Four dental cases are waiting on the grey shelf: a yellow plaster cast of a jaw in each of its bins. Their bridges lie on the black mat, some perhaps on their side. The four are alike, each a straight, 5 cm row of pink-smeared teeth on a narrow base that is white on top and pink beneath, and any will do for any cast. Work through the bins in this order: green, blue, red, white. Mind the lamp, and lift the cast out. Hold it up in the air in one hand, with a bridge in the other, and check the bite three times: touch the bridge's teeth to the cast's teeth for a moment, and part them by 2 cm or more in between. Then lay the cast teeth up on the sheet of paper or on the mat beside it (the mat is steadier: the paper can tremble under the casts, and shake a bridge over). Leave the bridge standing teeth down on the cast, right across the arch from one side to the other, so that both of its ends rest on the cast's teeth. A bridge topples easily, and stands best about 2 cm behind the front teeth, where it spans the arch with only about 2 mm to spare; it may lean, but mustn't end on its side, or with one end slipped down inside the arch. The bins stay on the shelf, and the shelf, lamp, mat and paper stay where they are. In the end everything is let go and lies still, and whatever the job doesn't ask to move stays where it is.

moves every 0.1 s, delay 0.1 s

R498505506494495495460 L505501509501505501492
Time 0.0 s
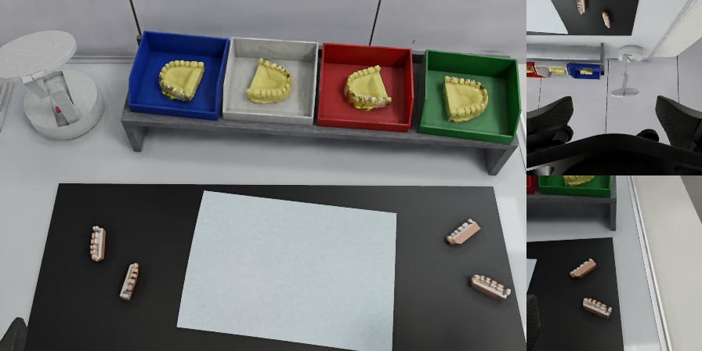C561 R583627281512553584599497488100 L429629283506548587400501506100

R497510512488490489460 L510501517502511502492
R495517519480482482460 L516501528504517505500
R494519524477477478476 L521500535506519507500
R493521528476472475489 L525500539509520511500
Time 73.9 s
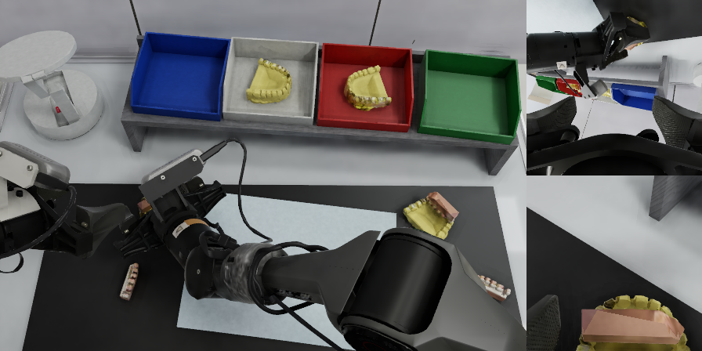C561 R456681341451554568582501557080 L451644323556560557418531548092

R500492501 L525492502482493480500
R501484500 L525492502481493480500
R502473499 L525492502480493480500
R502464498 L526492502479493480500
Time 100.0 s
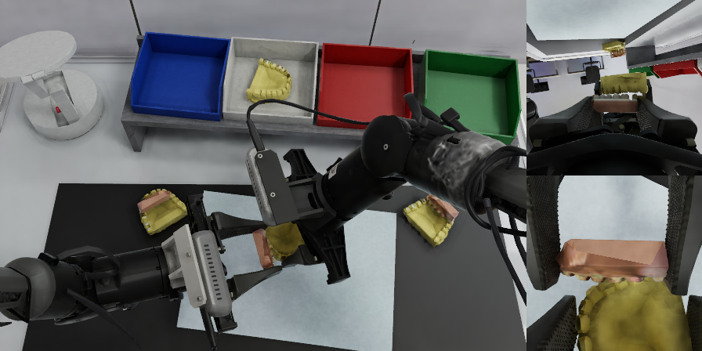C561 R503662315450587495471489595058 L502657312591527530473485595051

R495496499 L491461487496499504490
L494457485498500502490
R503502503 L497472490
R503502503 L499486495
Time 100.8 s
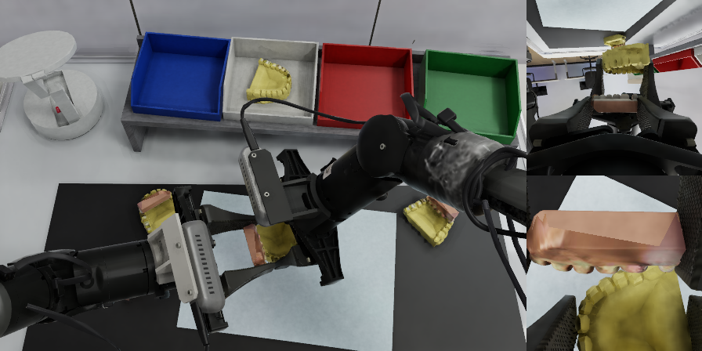C561 R501660314448585494471489595058 L500652310590532530473487595051

R503502503 L502532505
R503502503 L502526505
R501500502 L499522502
L497519501498498504490
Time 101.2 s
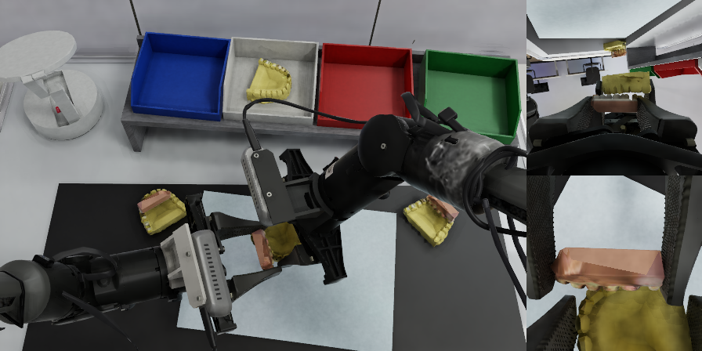C561 R502662315450586495471489595058 L502657311592526529474485595051

R498497500 L495518500497498506490
R498497499 L495518499497498506490
R498497499 L493496494497499506490
R498497499 L491475490497499506490
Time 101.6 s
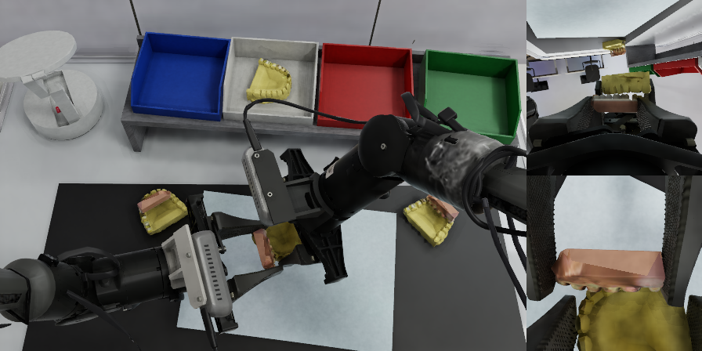C561 R502662315450586495471489595058 L502657311592527530473485595051

R498498499 L491464487496499505490
L493457486498500502490
L496472491
R501502500 L498486495
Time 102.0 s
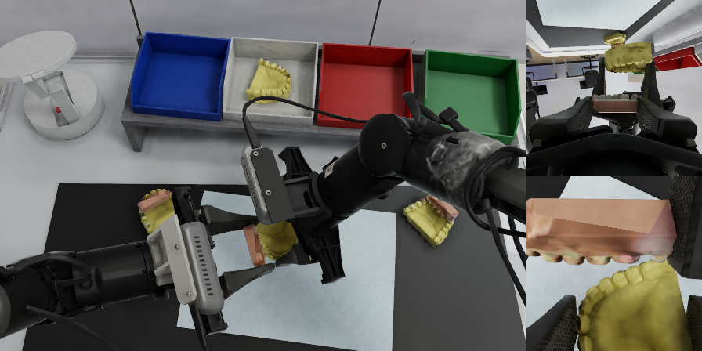C561 R501660315448586495472488595058 L499645308590531530473487595051

R501502500 L501512501
R501502500 L502530506
L503538508
L502539507
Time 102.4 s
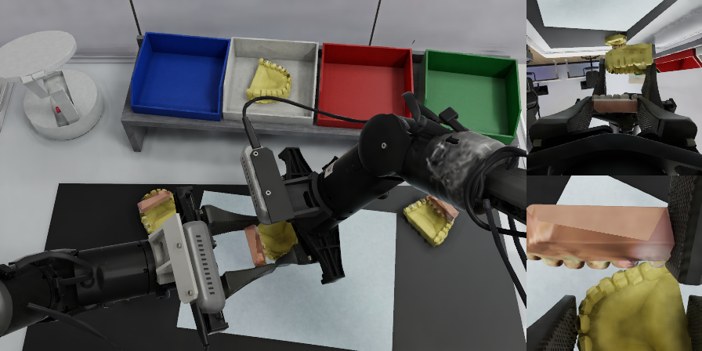C561 R501660315448586495472488595058 L500652309590532529474487596051

L502532506
L501527505
L499520503
R498497499 L497517501499498503490
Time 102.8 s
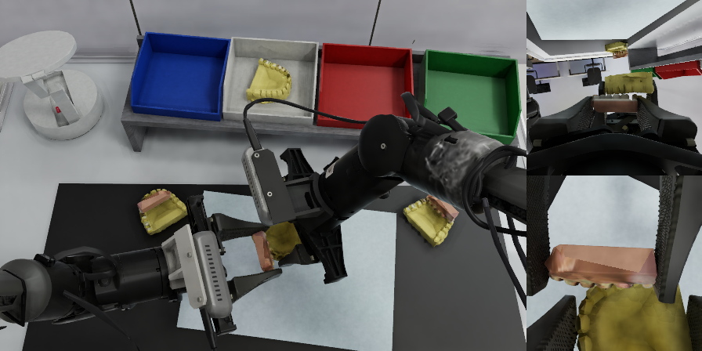C561 R502662315450587495471489595058 L502657311592526528475485596051

R497496499 L495516500498497505490
R497496498 L495516500497497506490
R498496498 L493497496496498506490
R498496498 L492478491496499506490
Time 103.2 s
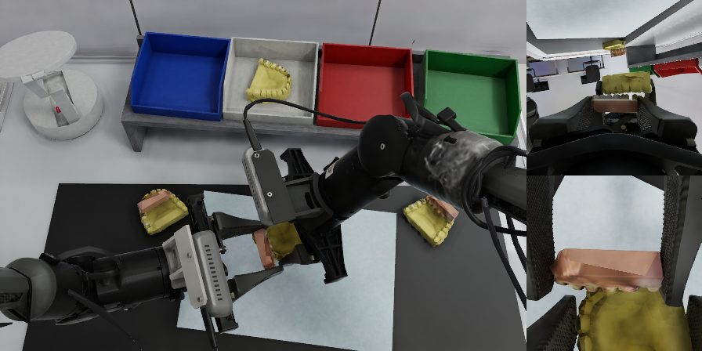C561 R502662316450586495471488595058 L502657312591527530473485595051

R498496498 L492468489497499505490
L494462488
L497474492
R502501502 L499487495
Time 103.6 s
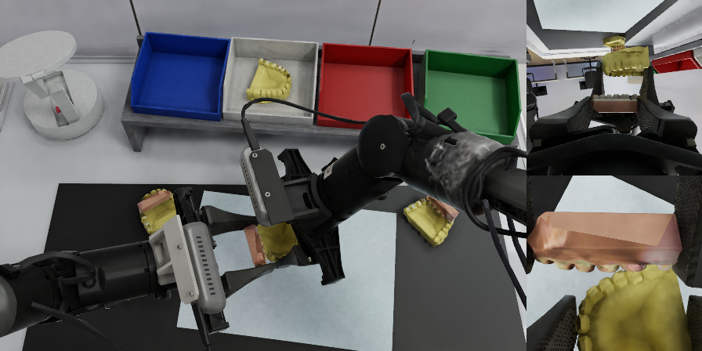C561 R501661315449586495471489595058 L499647309590531530472487595051

R502501502 L500496497
R502500502 L500498498
R501500501 L501497498
R501501501 L501497498
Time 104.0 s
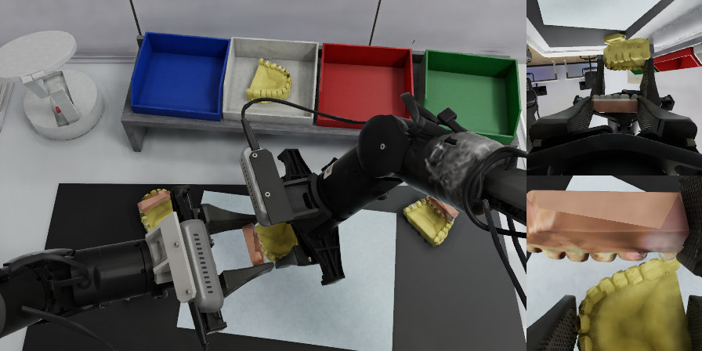C561 R501661315449586495471489595058 L499647309590532530473487595051

R502501502 L501497498
R501500502 L501496498
R501500502 L501496498
R502501501 L501497498
R502501501 L501497498
R502501501 L501496498
R502501501 L501497498
R509506502500508500490 L502498499504500502490
R517510504499516500490 L504500501506500504490
R526517505497529501490 L507502503509500506490
R531520507496538501490 L509502506511500507490
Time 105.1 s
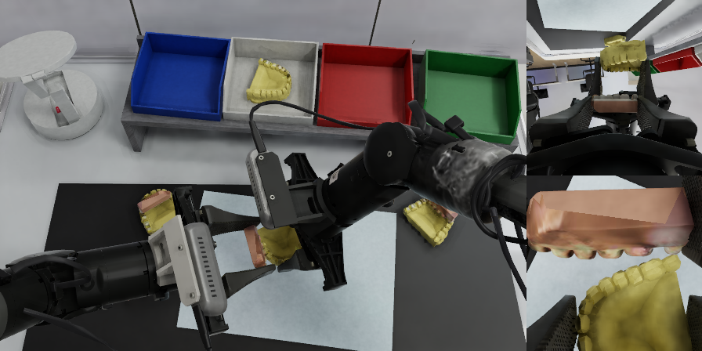C561 R504662314448585499483490598058 L500648309589534531474483595051

R536522508495546502490 L511504507511499508490
R539522508495550503490 L512508507511499509490
R543521507495554504490 L513510508510499510490
R546521506495556504490 L513510508510499511490
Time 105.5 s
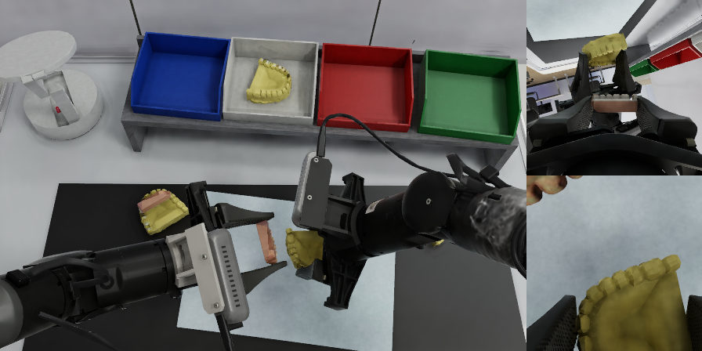C561 R514668314451585521534497594058 L504649311586537535476468592051

R550519505496556504490 L513510508509499511490
R553518503497556504490 L514510508509499511490
R555516500498554503490 L514511507508499512490
R558515498499553503490 L514511506507499512490
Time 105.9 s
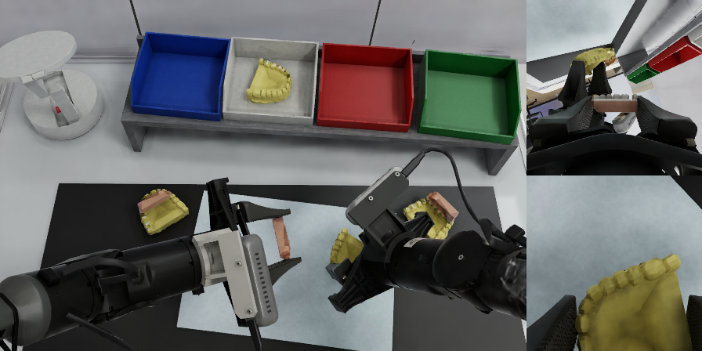C561 R529674315467584543583504556058 L509652313581543540480456588051

R560513496501551502490 L514511506506499512490
R560512495503549501490 L514511505505499511490
R559510493504545499490 L514510504504499511490
R558509492505541497490 L514510504503499511490
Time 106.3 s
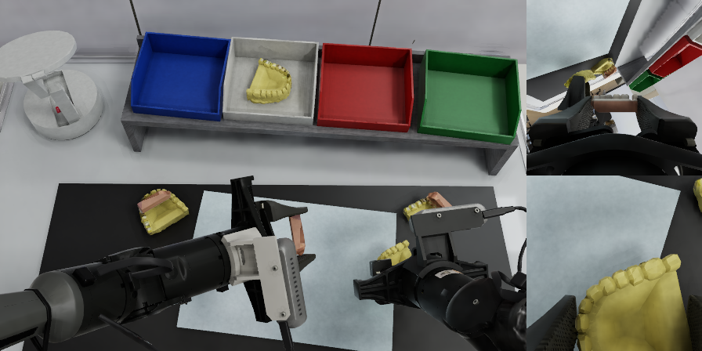C561 R546677313492583555600507504058 L513656316575550543486449584051

R552510492506535496490 L514510503502499511490
R548511491506529495490 L514511502501500511490
R534516494504518495490 L514511500499500510490
R521519497503509495490 L514510500498500510490
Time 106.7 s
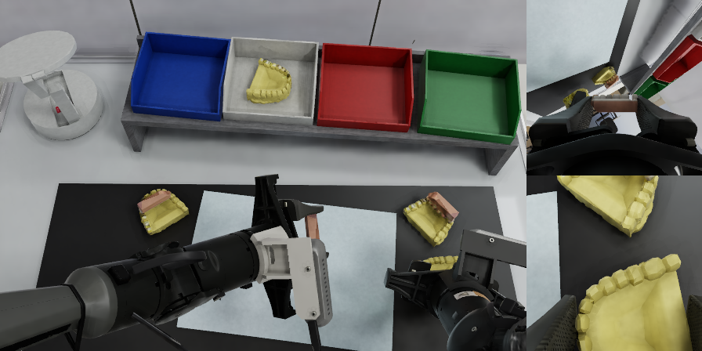C561 R560681310513581558595507469058 L518659317568557545491445583051

R511519499502502496490 L514510499497500509490
R507516500502499496490 L514510498496501508490
R506512500501498497490 L514510497495502507490
R507510500501498496490 L515510496494502507490
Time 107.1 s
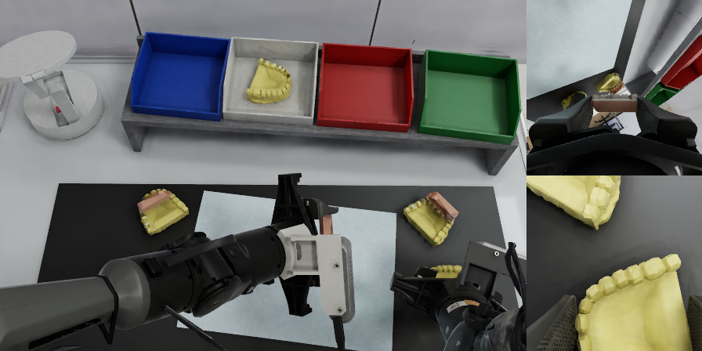C561 R561685311516579559594507466058 L522662318563565543496447585051

R507509498499498497519 L515509495493503506490
R506509495498499497519 L515509494492503505490
R506508494497499497512 L515509494491504504490
R507505495498498497500 L516509494491505503490
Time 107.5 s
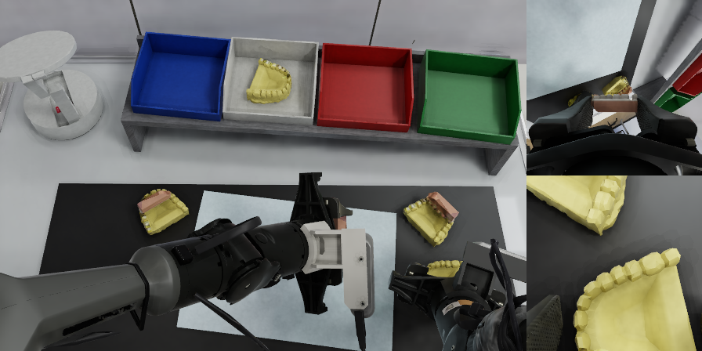C561 R561687311516579560594507466076 L527665318560571537500454589051

R506496494498498497500 L517509493490505501490
R505487492498498497500 L516508494489505500490
R505474489499498496500 L517507493488505499490
R504465487499499496500 L518506493488505498490
